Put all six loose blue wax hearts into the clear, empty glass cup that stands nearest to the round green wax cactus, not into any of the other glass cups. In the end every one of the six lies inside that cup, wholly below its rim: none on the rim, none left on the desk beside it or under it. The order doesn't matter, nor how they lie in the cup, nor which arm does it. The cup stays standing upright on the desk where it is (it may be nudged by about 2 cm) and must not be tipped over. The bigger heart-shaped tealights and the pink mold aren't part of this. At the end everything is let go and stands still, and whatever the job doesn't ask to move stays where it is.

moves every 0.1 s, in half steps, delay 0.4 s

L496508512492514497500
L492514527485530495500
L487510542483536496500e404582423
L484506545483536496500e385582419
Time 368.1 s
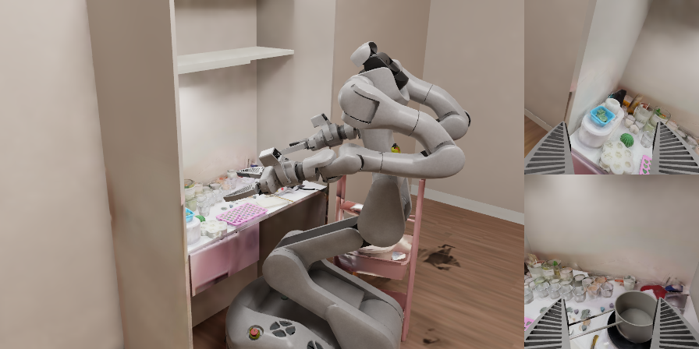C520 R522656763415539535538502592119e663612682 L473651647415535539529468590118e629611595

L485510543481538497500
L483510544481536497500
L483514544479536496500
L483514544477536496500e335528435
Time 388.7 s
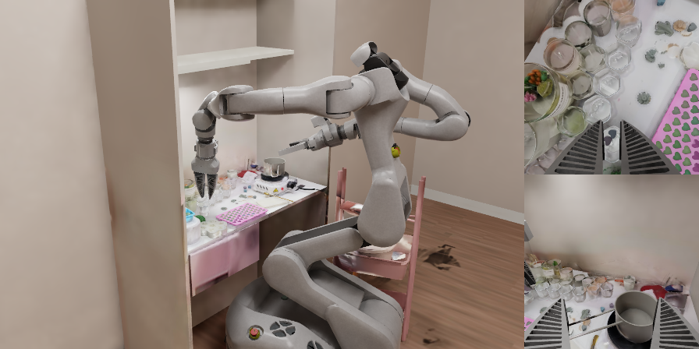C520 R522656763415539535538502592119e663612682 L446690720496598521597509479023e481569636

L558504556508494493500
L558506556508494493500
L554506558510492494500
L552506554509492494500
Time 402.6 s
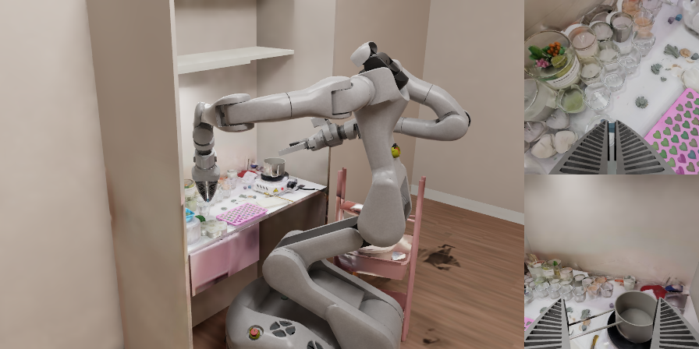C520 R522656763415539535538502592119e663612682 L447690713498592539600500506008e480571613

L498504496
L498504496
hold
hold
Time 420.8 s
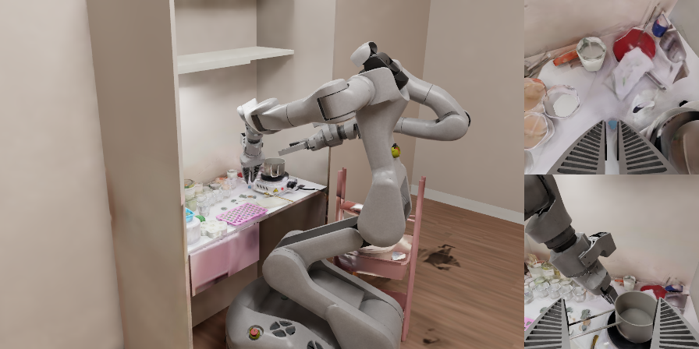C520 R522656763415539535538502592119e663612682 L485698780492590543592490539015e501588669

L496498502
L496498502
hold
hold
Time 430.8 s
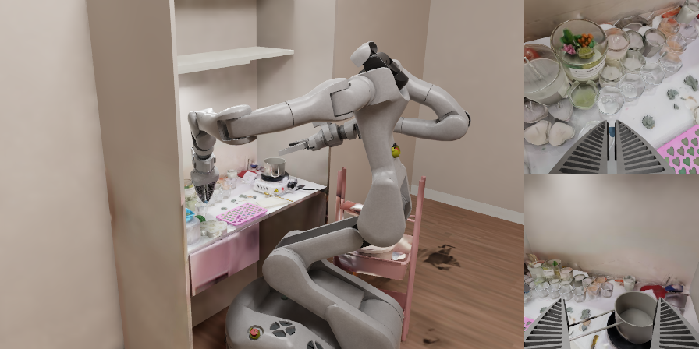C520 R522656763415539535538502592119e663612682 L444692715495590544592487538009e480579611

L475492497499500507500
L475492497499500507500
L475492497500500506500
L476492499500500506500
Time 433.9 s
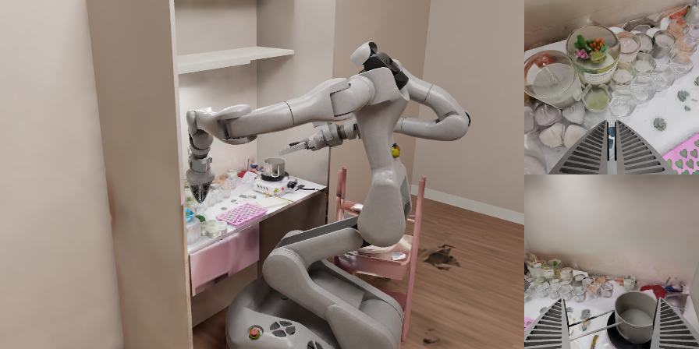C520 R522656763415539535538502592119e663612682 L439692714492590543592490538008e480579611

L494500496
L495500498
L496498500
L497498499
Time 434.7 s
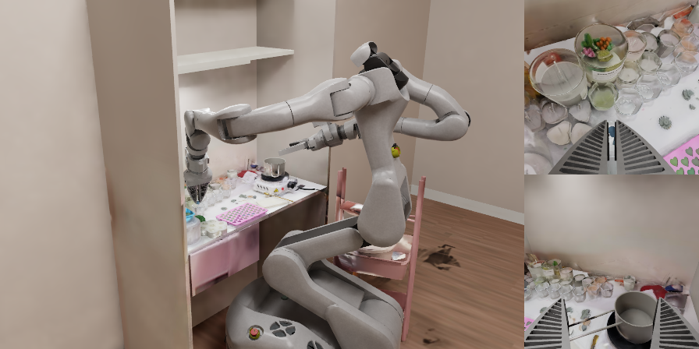C520 R522656763415539535538502592119e663612682 L437692712492590543592490538008e480579611

L501500502500500500510
L501500502500500500510
L512494508497500499508
L526490517495502498500
L544490528493506499500
L554492536493508499500
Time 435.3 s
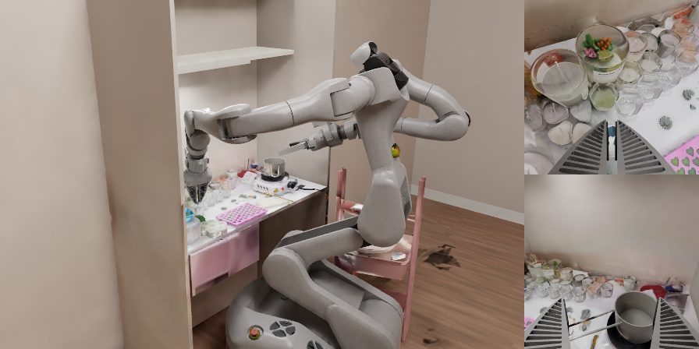C520 R522656763415539535538502592119e663612682 L436692712492590543592491538012e480578611

L564494541492508497500
L567496544492508497500
L562498540492508497500
L561500538490508497500e504486557
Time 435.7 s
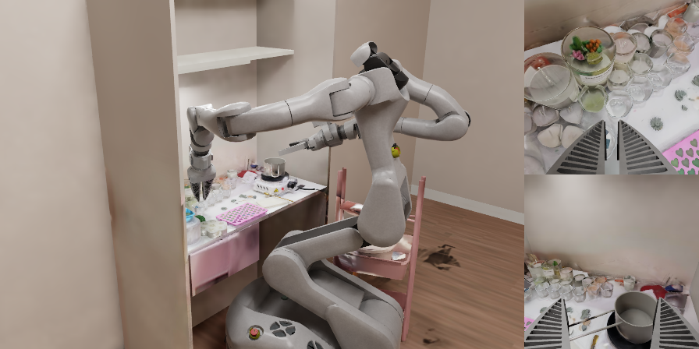C520 R522656763415539535538502592119e663612682 L441691716493591540593491537016e480578615

L562500542490508497500e504482563
L557496544491510499500
L559496543490510497500
L566502540490508497500
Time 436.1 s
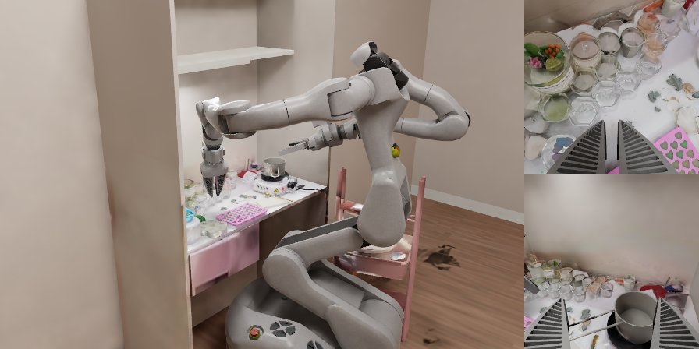C520 R522656763415539535538502592119e663612682 L454690724497593536594491532016e480578624

L563502539490508497500
L565506538490508497500e523478573
L566508540490510497500e530474579
L553498552494508500500
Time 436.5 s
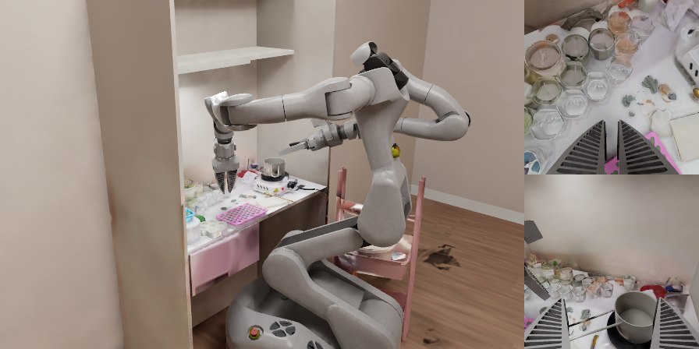C520 R522656763415539535538502592119e663612682 L465690732500595530596492528016e482575636

L556502548495506498500
L553514535495506498500
L547516526495504498500
L541514520495504498500e531488545
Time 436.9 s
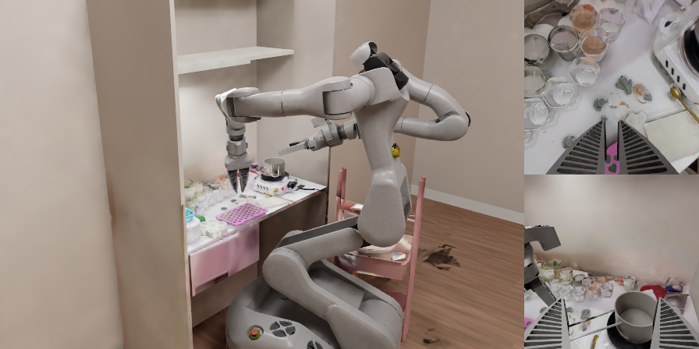C520 R522656763415539535538502592119e663612682 L477692740503597524597492523016e486573649

L531510511e525482535
L515502520
L509506518
L511512511
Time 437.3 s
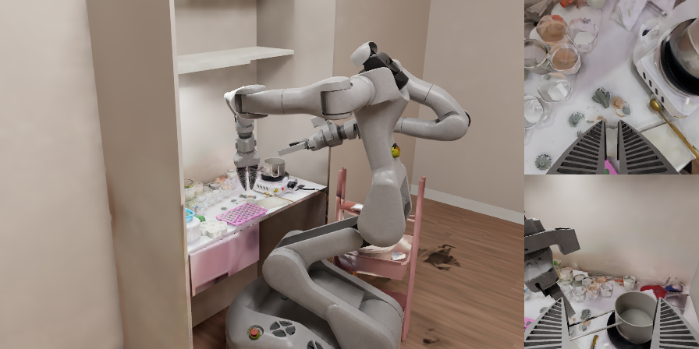C520 R522656763415539535538502592119e663612682 L486694747504598521597491521016e492573659

L509514507
L509512505e512494514
L509512505e512492514
L505502513
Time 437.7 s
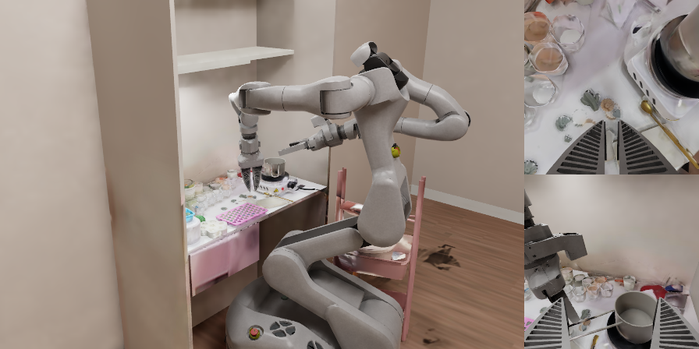C520 R522656763415539535538502592119e663612682 L489695749505598520598491520016e495571664

L509504511
L507504506
L504504500
hold
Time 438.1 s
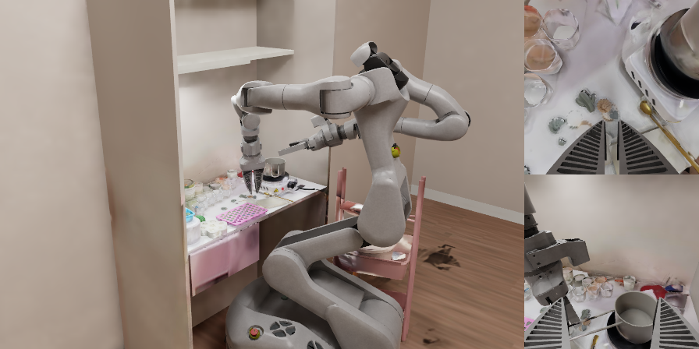C520 R522656763415539535538502592119e663612682 L490698750505598520598491520016e497571666

hold
hold
hold
hold
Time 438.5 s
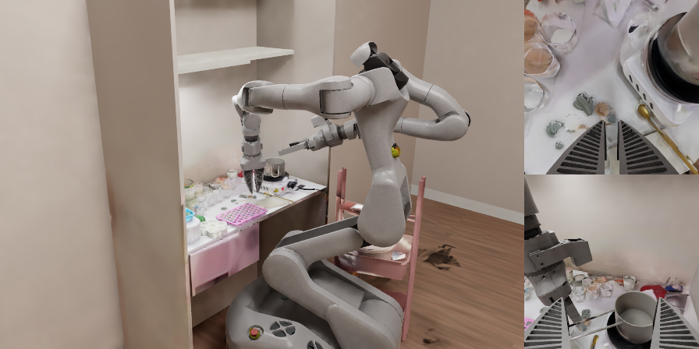C520 R522656763415539535538502592119e663612682 L491698751505598520598491520016e498571667

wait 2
L501508502
L503516503
L502518506
L500514504
L499510503
L499510503
L499512503
L499508503
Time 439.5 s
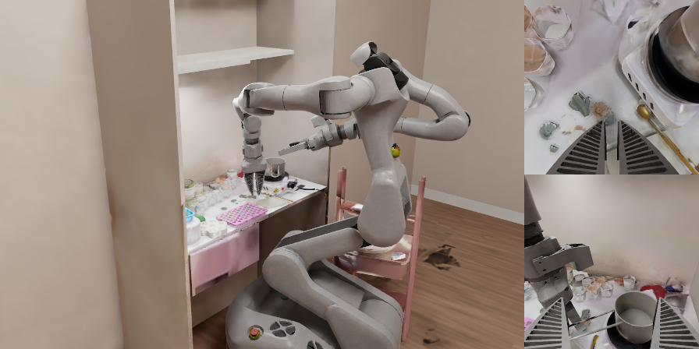C520 R522656763415539535538502592119e663612682 L492701751505598520598491520016e499573668

L497506503
L497506503
L496504502
hold
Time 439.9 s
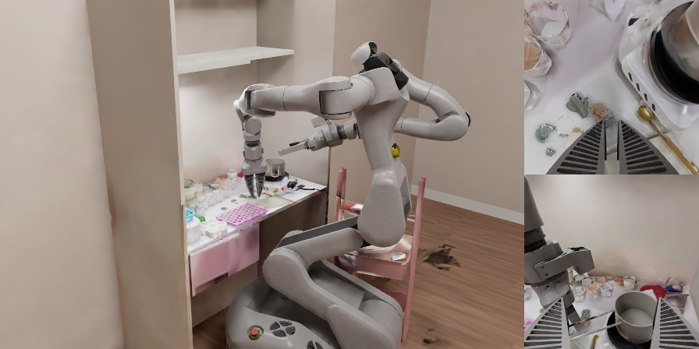C520 R522656763415539535538502592119e663612682 L492703752505598520598491520016e500574669

hold
hold
hold
hold
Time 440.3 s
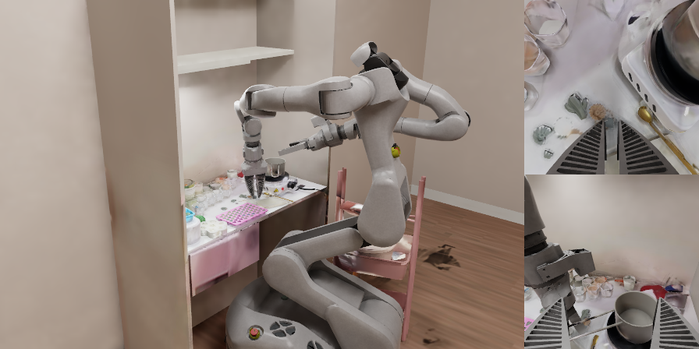C520 R522656763415539535538502592119e663612682 L492704752505598520598491520016e500575670

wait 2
L500500500500500500490
L500500500500500500490
L498482496500500500495
L497466493
L490448480
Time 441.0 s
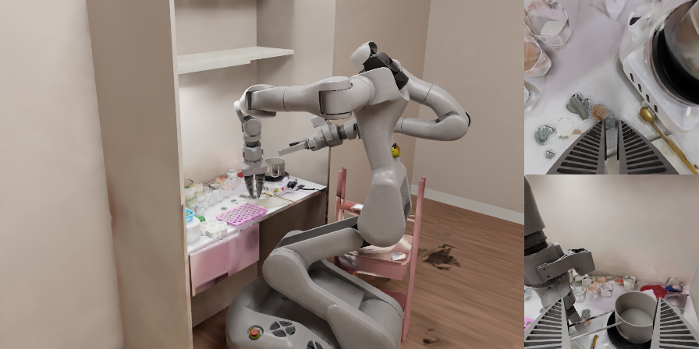C520 R522656763415539535538502592119e663612682 L492704752505598520598491520014e500574669

L481440469
L464444459
L455454453
L464466460
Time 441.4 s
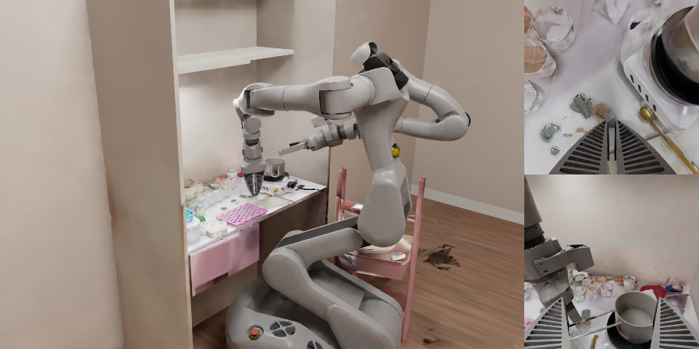C520 R522656763415539535538502592119e663612682 L491700751505598520598491520008e498572667

L458478461499498503500
L450488456e482474466
L440492449499496503500e483474464
L436490455502494504500
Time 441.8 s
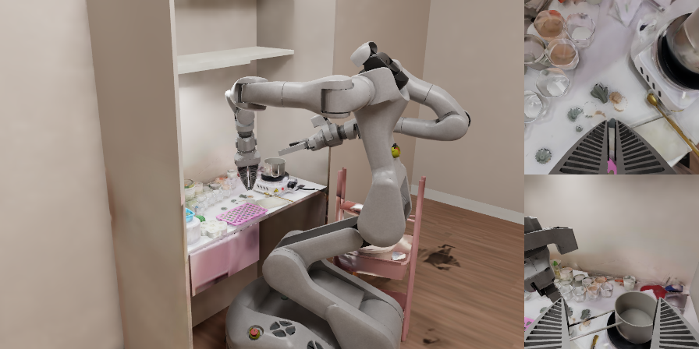C520 R522656763415539535538502592119e663612682 L485691744505598520598491520008e492566660

L438490454
L439496451501496502500
L465496471
L465496471501496502500
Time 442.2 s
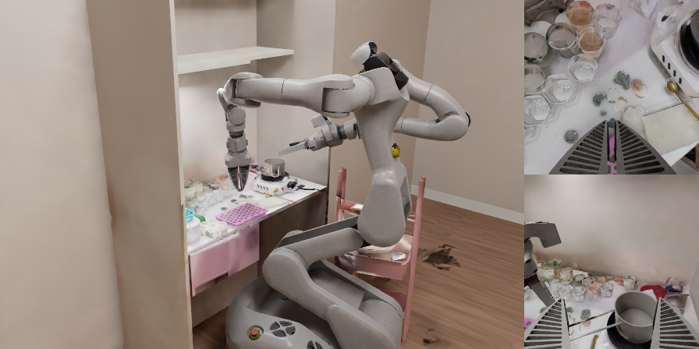C520 R522656763415539535538502592119e663612682 L475689735503598520597492522008e489562653

L454496462
L439498451501496502500
L465496471
L465496471501496502500
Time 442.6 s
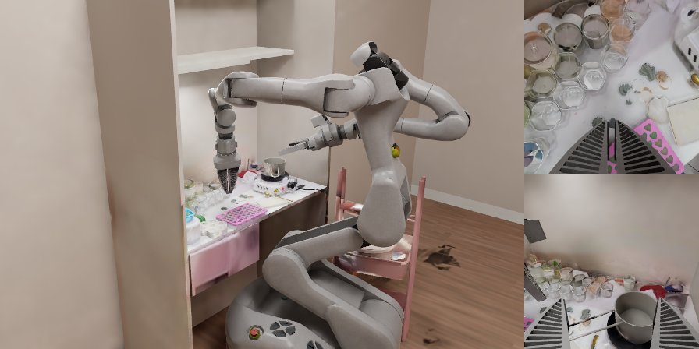C520 R522656763415539535538502592119e663612682 L465689728501598520597494525008e486561647

L454498462e498488484
L440498453499496503500e496488480
L460490475
L465494478
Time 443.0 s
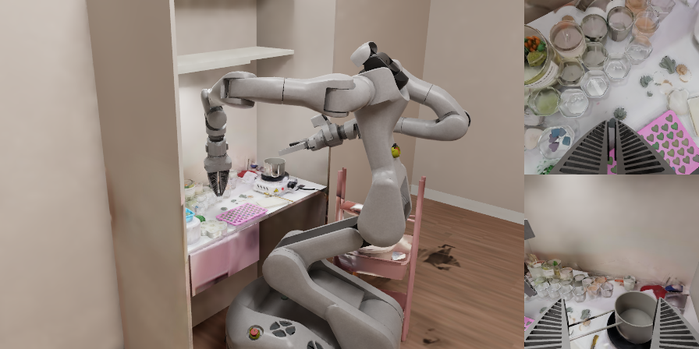C520 R522656763415539535538502592119e663612682 L457689721500598520596494527008e484560642

L465498473500498500500
L460500471501496502500
L469498478
L475498480
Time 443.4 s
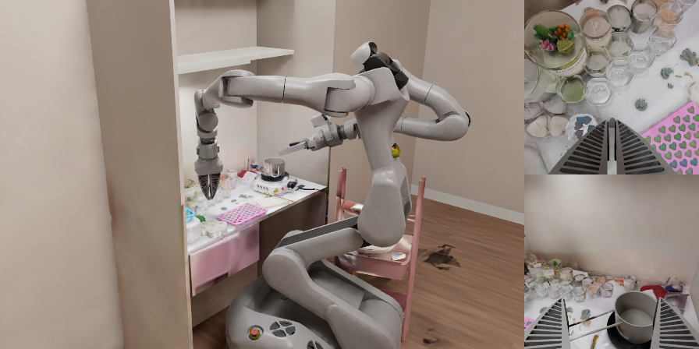C520 R522656763415539535538502592119e663612682 L448689714499598520596496528008e483559639

L483498490
L487502495
L489506494
L491508493
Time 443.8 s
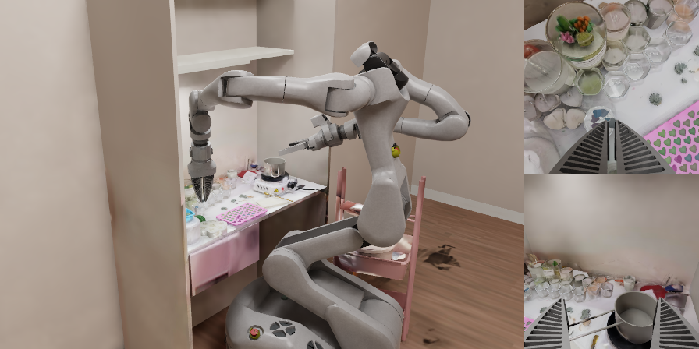C520 R522656763415539535538502592119e663612682 L442690709498598520596496529008e483559637

L493510494
L493510494
L493510494
L496508495
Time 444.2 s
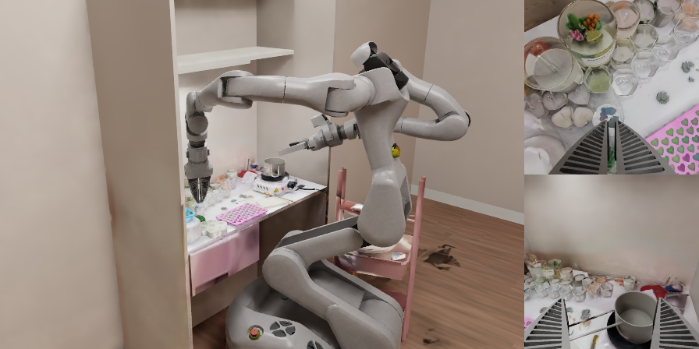C520 R522656763415539535538502592119e663612682 L439690707497598520595496530008e483559637

L497506497
hold
hold
hold
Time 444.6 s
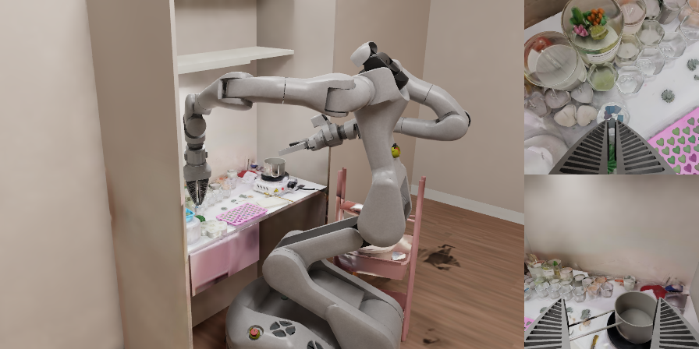C520 R522656763415539535538502592119e663612682 L438692706497598520595496530008e482560637

hold
L502500499500498500540
L502500499500498500540
L505498513497494503540
L510496524495490504529
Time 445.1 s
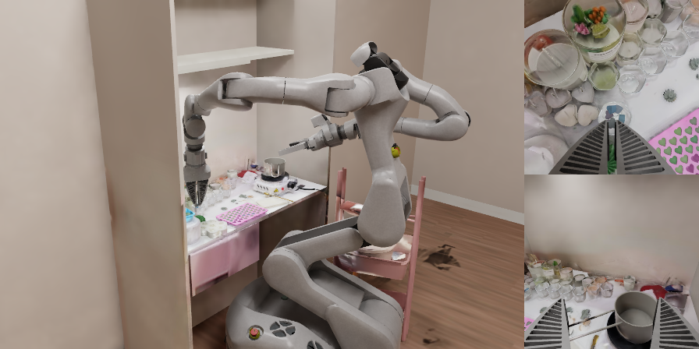C520 R522656763415539535538502592119e663612682 L437692706497598520595496530008e482561637

L509500516494492502519
L503508503496496502508
L503512501
L503512501
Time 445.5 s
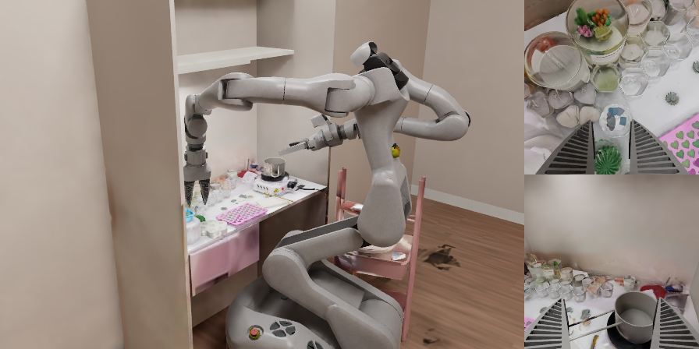C520 R522656763415539535538502592119e663612682 L437692707495598519595499532056e483561638

L502512504
L500512504
L500510504
L496510502
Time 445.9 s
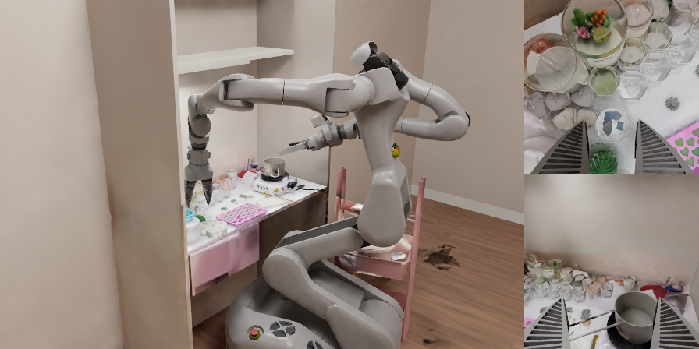C520 R522656763415539535538502592119e663612682 L438694708493598517594500535068e483562640

L496512502
L497508499
L497504499
L496500500
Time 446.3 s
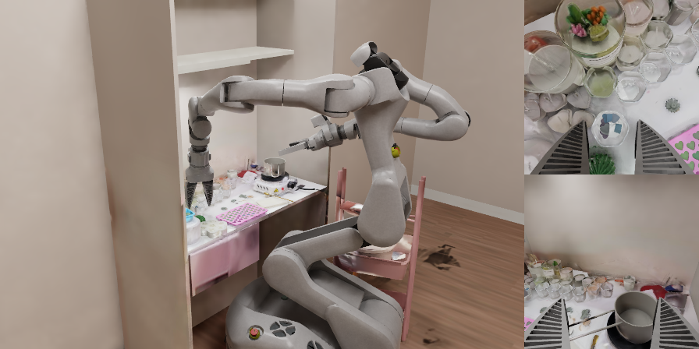C520 R522656763415539535538502592119e663612682 L438696709494598517594500535068e483564641

L497500499
hold
L497500497
hold
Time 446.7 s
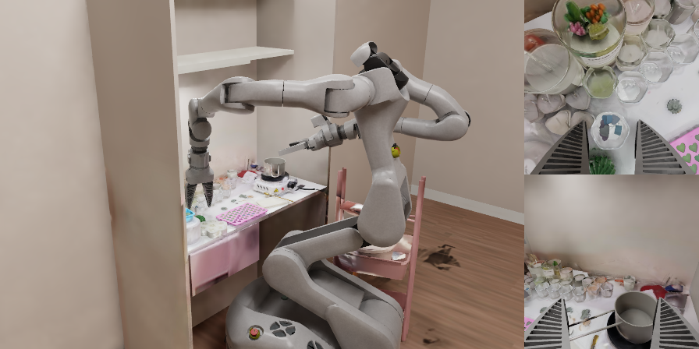C520 R522656763415539535538502592119e663612682 L438697710494598518594500535068e483565642

hold
hold
hold
L500500500500500500495
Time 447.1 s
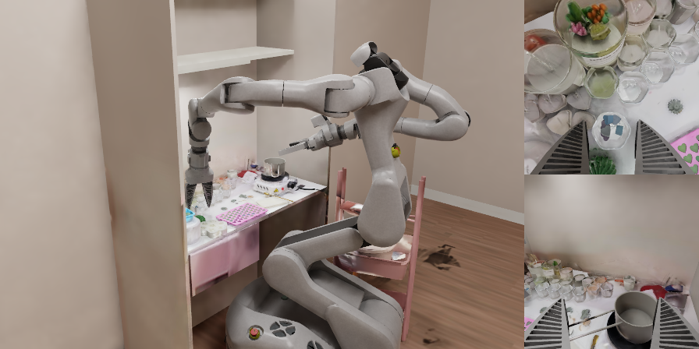C520 R522656763415539535538502592119e663612682 L438697709493598517594500535068e483565642

L500500500500500500495
L503498503500500500494
L508496503500500500494
L516498507502500499494
L519496510501500497494
L517496510501500497494
L515498509499500498494
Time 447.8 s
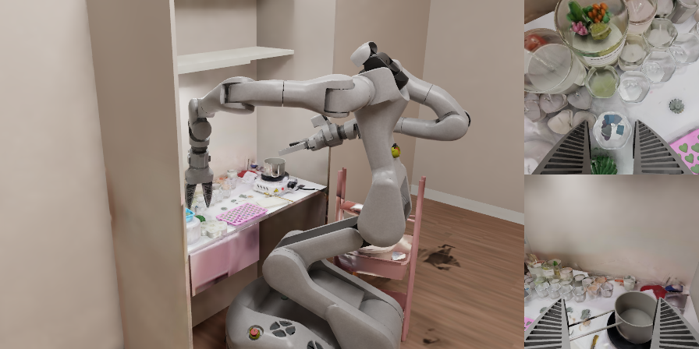C520 R522656763415539535538502592119e663612682 L438697709493598517594501535061e483565642

L515500505499500498494
L517500506499500498494
L517502506499498498494
L517502504499498498494
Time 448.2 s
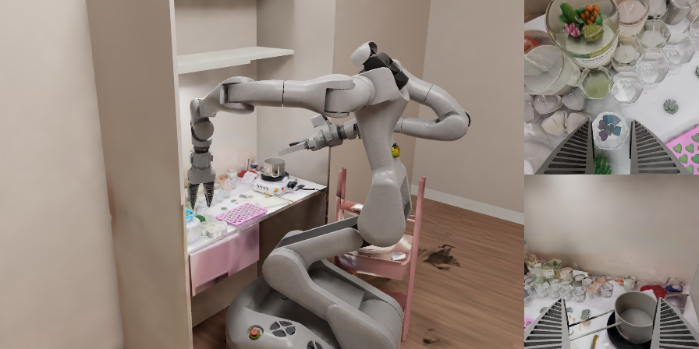C520 R522656763415539535538502592119e663612682 L440697710493598518594500535053e483564641

L513502501499500498495
L513502499501500497495
L510502498501500497507
L508502499
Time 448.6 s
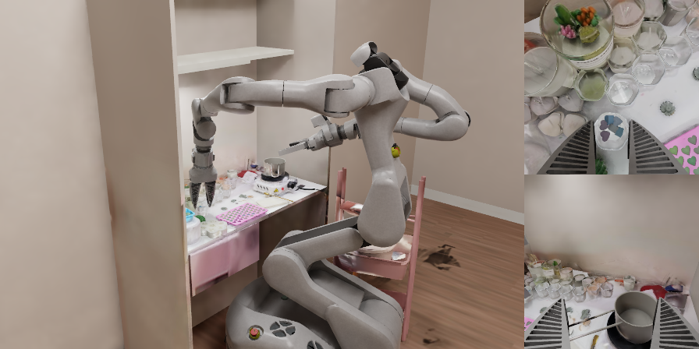C520 R522656763415539535538502592119e663612682 L441697712492598517594501535047e483564641

L507500501
L507500501
L506502500
L506502500
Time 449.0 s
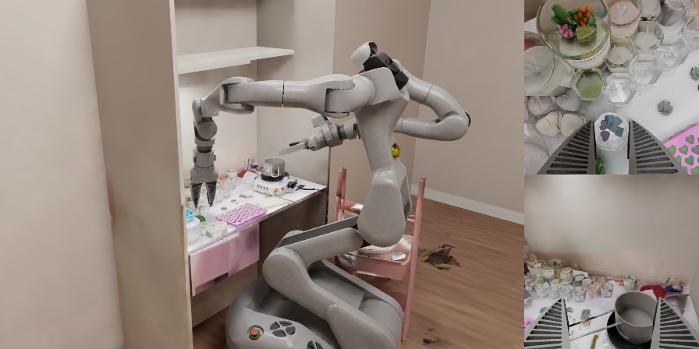C520 R522656763415539535538502592119e663612682 L442697711493598518594501535047e483564641

L504500500
L504500500
L504502500
L504502498
L504500498
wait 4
L502502499500500500522
L502502499500500500522
L501484497498500501515
L498466496
L499446487
L501436476
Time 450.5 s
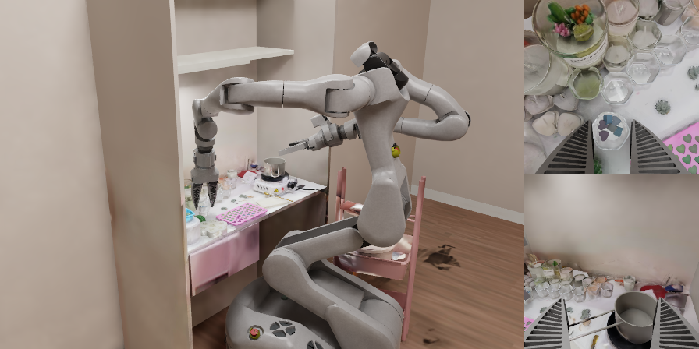C520 R522656763415539535538502592119e663612682 L443697712494598518594500535058e483564640

L507426454
L514422438
L503448455
L493476483
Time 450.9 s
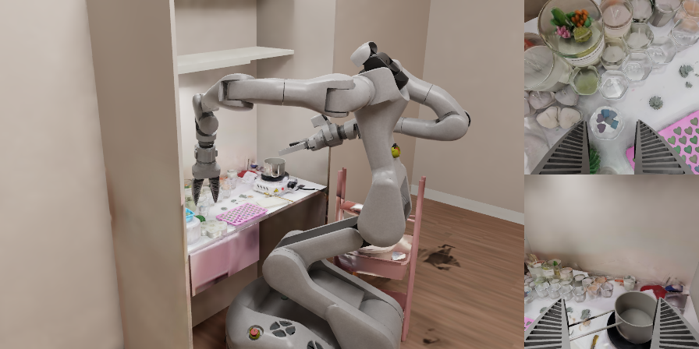C520 R522656763415539535538502592119e663612682 L445691710494598517594499535066e483560637

L493492499
L496496500
L496496500
L496496502
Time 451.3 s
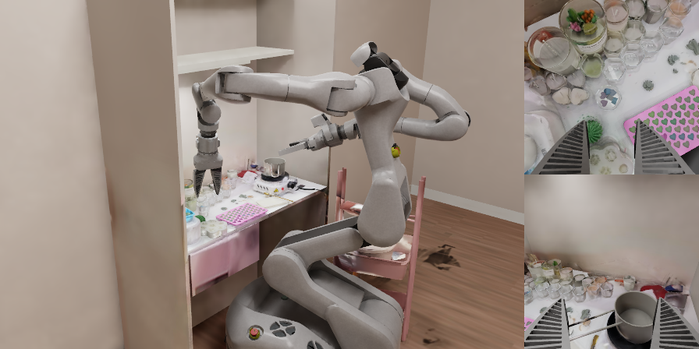C520 R522656763415539535538502592119e663612682 L447681701494598517594500535066e482553626

L496496502
hold
hold
hold
hold
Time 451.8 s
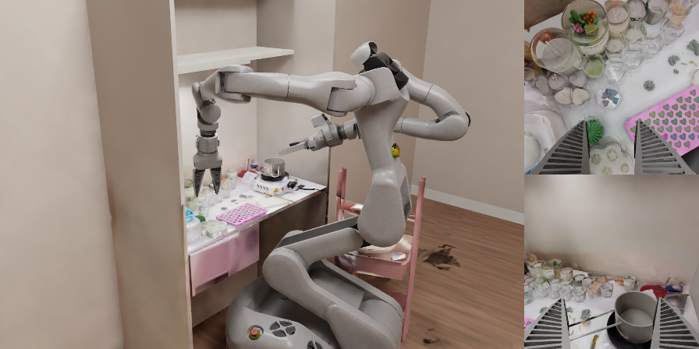C520 R522656763415539535538502592119e663612682 L447680701493598517594500535066e482553625

hold
hold
hold
hold
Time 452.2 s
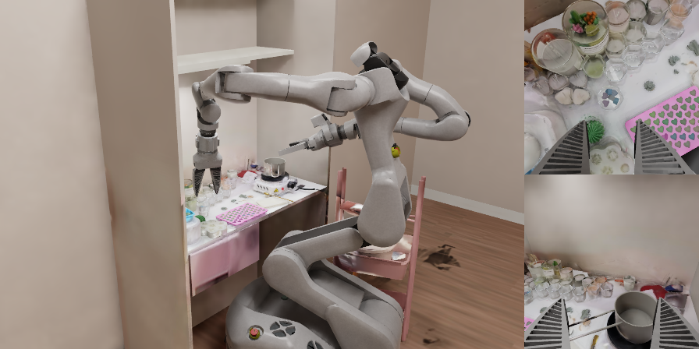C520 R522656763415539535538502592119e663612682 L447680701493598517594500535066e482553625

hold
hold
hold
hold
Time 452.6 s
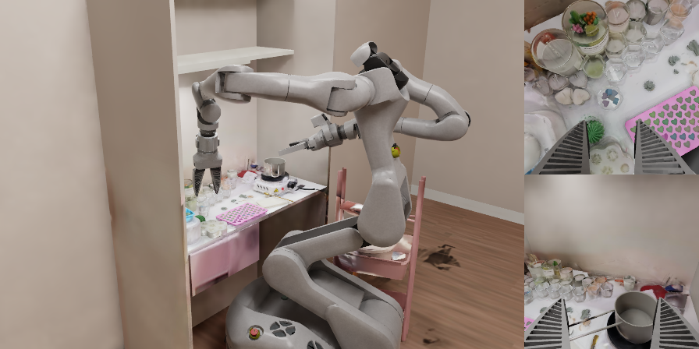C520 R522656763415539535538502592119e663612682 L447680701493598517594500535066e482553625

hold
hold
hold
hold
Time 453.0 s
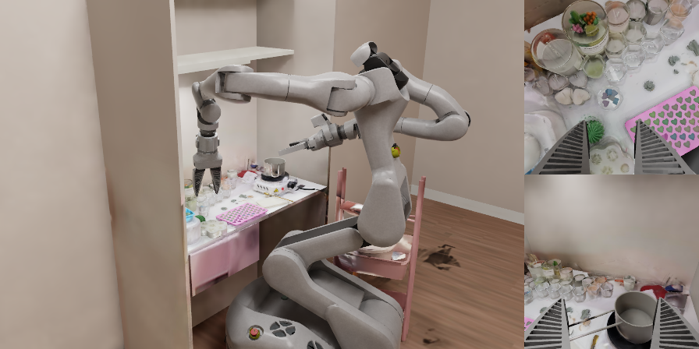C520 R522656763415539535538502592119e663612682 L447680701493598517594500535066e482553625

done
